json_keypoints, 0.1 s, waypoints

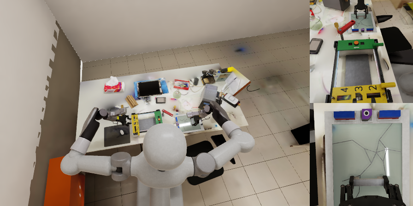R 416 -302 25, -5 37 -93, 99 14 0, 60. L 362 249 173, 8 -69 -72, -99 -12 0, 30. Camera -80 33 1331, 46 1 -89, 0 -100 -1
{"right": {"points": [422.1, -347.2, 135.8, 376.3, -308.0, 24.6, 455.3, -296.6, 24.7]}, "left": {"points": [351.9, 332.0, 258.9, 337.0, 246.3, 172.5, 386.8, 252.2, 172.6]}}

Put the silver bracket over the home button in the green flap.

{"right": {"points": [421.0, -347.9, 136.3, 378.8, -307.2, 25.4, 451.5, -297.5, 25.5]}, "left": {"points": [352.4, 332.1, 259.0, 337.2, 246.5, 172.6, 386.9, 252.6, 172.4]}}
